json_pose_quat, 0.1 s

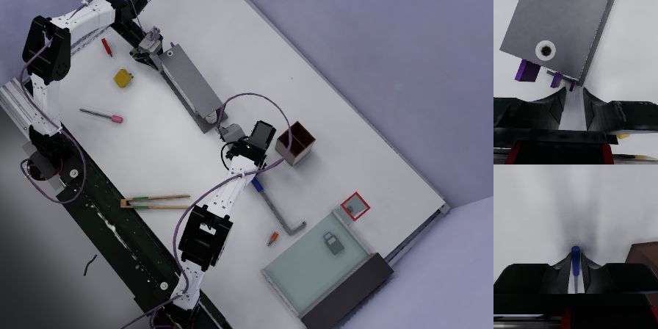R 397 -126 17, 2 24 -97, 99 -13 -2, 18. L 415 313 42, 20 -78 -60, -97 -24 0, 35. Camera 199 -348 1356, 15 18 -97, 75 -66 0
{"right": {"position": [0.397, -0.126, 0.017], "rotation": [0.087, -0.746, -0.655, -0.087], "gripper": 0.018}, "left": {"position": [0.415, 0.313, 0.042], "rotation": [0.275, 0.704, -0.551, 0.354], "gripper": 0.035}}

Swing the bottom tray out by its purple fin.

{"right": {"position": [0.394, -0.141, 0.022], "rotation": [0.091, -0.745, -0.654, -0.098], "gripper": 0.000}, "left": {"position": [0.412, 0.310, 0.041], "rotation": [0.276, 0.703, -0.552, 0.354], "gripper": 0.020}}
